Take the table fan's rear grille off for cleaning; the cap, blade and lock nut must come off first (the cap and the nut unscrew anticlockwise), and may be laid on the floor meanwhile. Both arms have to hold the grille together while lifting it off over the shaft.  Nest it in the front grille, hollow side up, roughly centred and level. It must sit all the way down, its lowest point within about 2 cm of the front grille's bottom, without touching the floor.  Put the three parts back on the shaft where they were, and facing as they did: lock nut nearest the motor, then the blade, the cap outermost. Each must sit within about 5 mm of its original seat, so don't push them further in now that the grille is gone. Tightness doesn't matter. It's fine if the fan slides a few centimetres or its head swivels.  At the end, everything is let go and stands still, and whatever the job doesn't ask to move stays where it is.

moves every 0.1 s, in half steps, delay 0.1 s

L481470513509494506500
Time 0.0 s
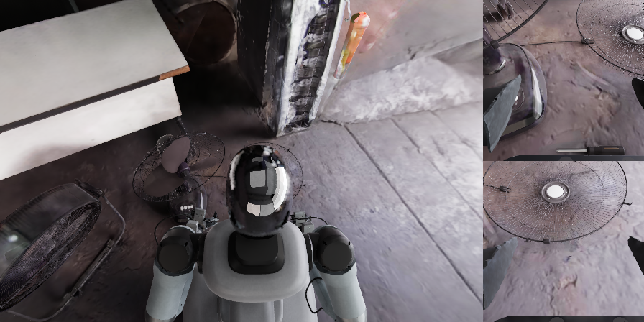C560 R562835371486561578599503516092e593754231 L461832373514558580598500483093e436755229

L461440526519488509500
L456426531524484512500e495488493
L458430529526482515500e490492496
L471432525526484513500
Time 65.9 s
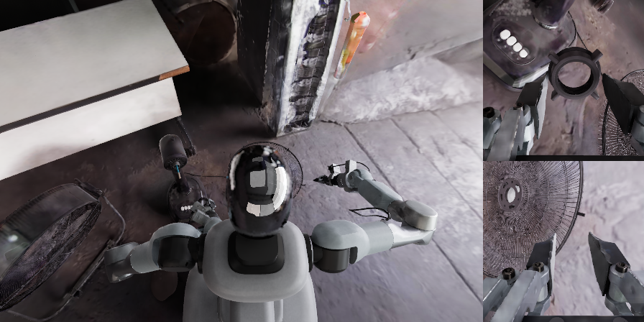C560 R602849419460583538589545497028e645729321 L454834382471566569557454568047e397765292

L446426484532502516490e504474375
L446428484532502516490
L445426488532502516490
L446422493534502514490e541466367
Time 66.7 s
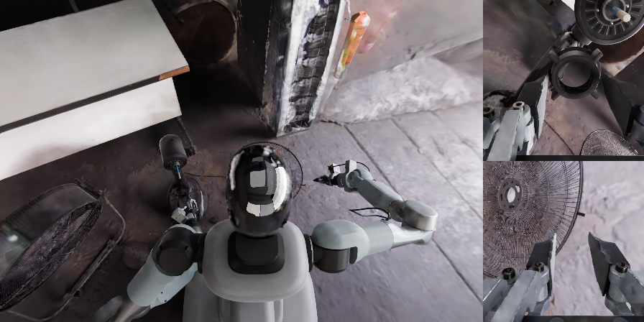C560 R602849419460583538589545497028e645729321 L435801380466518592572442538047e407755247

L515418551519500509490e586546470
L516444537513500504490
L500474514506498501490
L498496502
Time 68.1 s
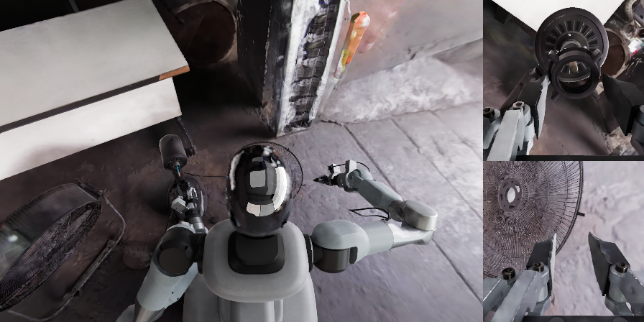C560 R602849419460583538589545497028e645729321 L435789390465506594575442532047e420761243

L489504529e546524494
L486506520
L488506524
L489502527e527520507
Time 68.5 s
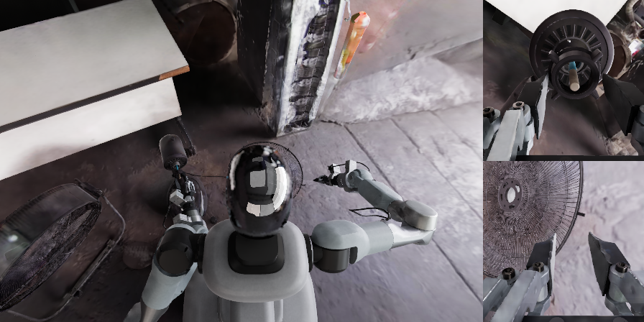C560 R602849419460583538589545497028e645729321 L432788398465506593575442532047e425767245

L492504521e535518500
L489506514
L491504515
L494504513
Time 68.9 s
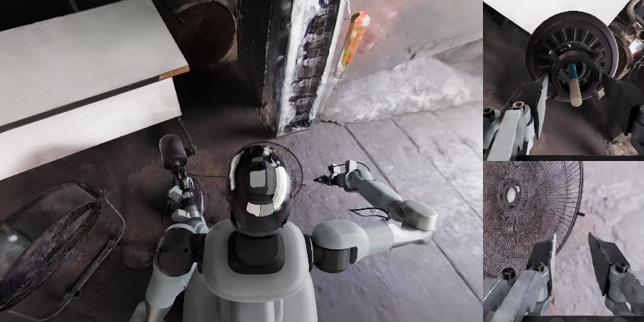C560 R602849419460583538589545497028e645729321 L431789401465506593575443532047e428770246

L496504513e515510505
L496504513e518510503
L497504508
L498504502
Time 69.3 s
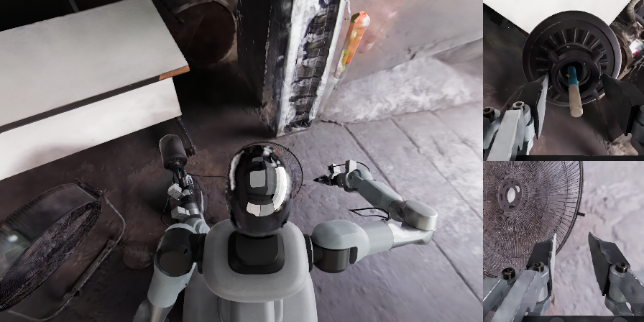C560 R602849419460583538589545497028e645729321 L430788404465505594576443532047e430771247

L500504500
hold
hold
hold
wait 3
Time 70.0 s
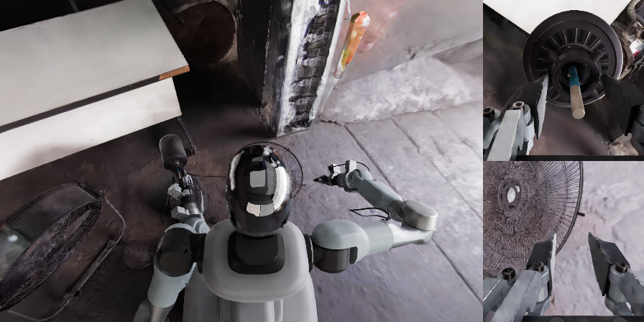C560 R602849419460583538589545497028e645729321 L430789404465506594576443532047e430772248

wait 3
L499502504
L497502508
L497502508
L499502506
L499504504
L499504504
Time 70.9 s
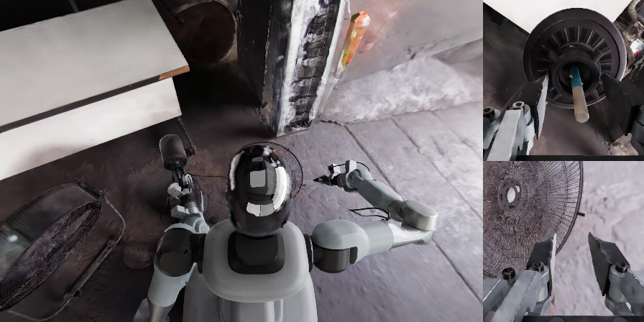C560 R602849419460583538589545497028e645729321 L429790405465506593576443532047e430772249

L499504504
L499502506
L499502504
hold
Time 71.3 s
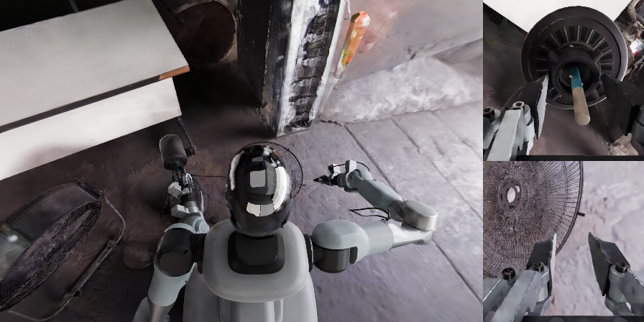C560 R602849419460583538589545497028e645729321 L429790406465505594576443531047e430773250

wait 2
L497502506
L496500511
L494500513
L497500508
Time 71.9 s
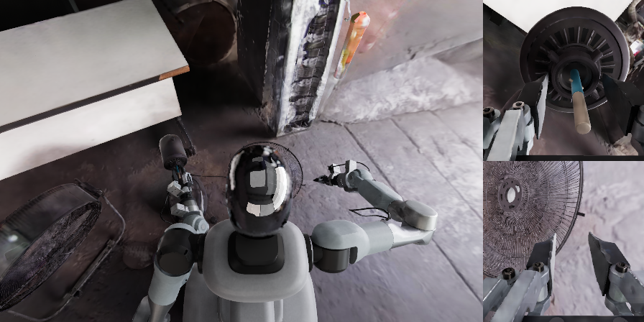C560 R602849419460583538589545497028e645729321 L429790408465506593575442532047e430774251

L499500506
L499500504
L500500502484504544490
L500500502468506588490
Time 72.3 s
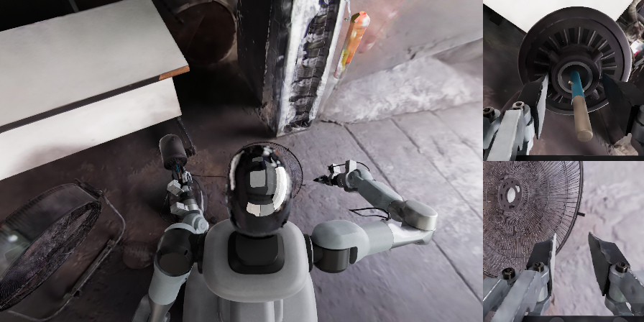C560 R602849419460583538589545497028e645729321 L428790409465506594579448533047e429774252

L500500502462506603490
L500500502462506603490
L500502502462506603490
L500502500462508603490e447480525
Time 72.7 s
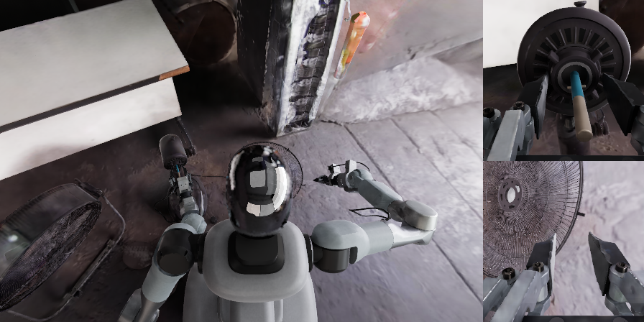C560 R602849419460583538589545497028e645729321 L428790409465505594591524533047e420771256

L500502500478504559490e471488513
L500502500494500513490
hold
hold
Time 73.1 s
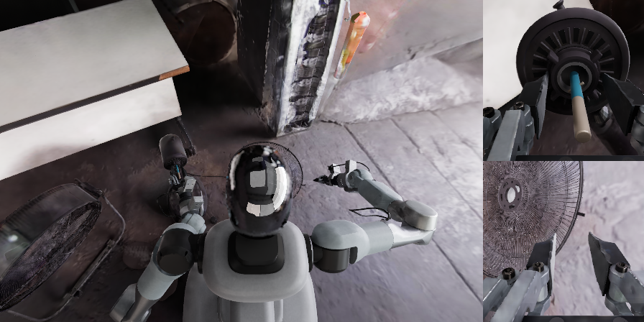C560 R602849419460583538589545497028e645729321 L428790409465505594577558525047e413769258

hold
L496502499500508500490
L492502499500516500490
L490502498498514502490
L494502499498510502490
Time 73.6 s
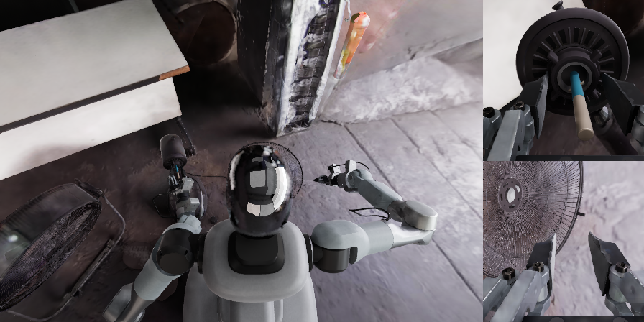C560 R602849419460583538589545497028e645729321 L427790408472505596579558520047e409765257

L498502498500504500514
L498502498500502500512
L500502498500500500510
hold
